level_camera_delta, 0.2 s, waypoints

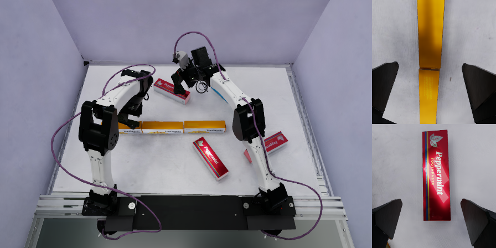R -34 837 694, -71 60 37, 51 8 86, 91. L -243 856 516, -49 87 -3, -1 3 100, 91. Camera 960, -1 87 49, 100 1 0

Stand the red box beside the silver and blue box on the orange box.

R495513511510499499500 L501486498502500500501
